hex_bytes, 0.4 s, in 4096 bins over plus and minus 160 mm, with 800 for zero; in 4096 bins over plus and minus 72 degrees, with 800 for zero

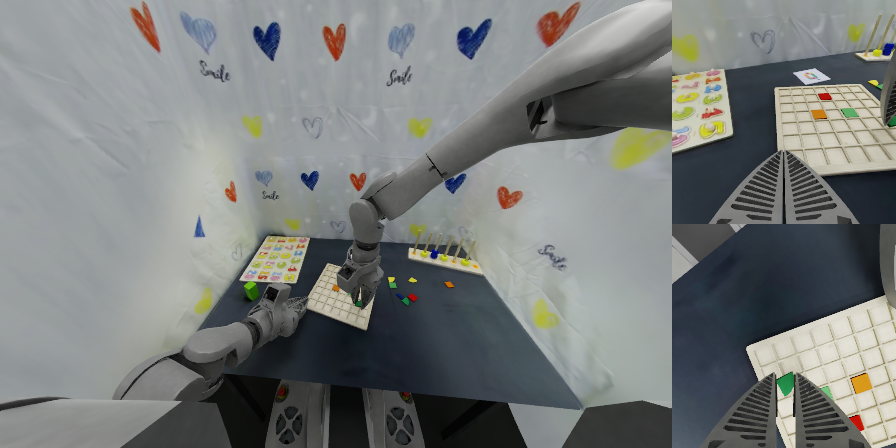R 73 538 372, -1 100 0, -75 0 66, 21. L -105 556 391, 35 58 74, 90 1 -43, 0. Base. Camera 582, 0 54 84, 100 0 0

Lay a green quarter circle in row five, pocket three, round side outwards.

805A1A7DE8037EE433D98800800800800800800FFF800800800
